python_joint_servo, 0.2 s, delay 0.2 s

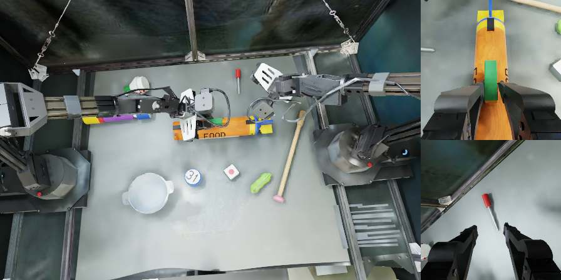R joints -35 -10 50 -53 20 -45, 258 -202 104, 55 33 -76, -36 -73 -58, 36. L joints 19 16 21 -48 16 61, 128 -35 91, 1 -70 -72, -100 2 -2, 16. Camera -181 -17 835, 32 -1 -95, -9 -100 -1
right.servo_j([-0.609, -0.182, 0.870, -0.918, 0.344, -0.786])
right.gripper.move(0.036)
left.servo_j([0.330, 0.277, 0.364, -0.829, 0.271, 1.070])
left.gripper.move(0.016)

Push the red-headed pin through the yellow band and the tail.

right.servo_j([-0.625, 0.041, 0.549, -0.595, 0.623, -1.329])
left.gripper.move(0.000)
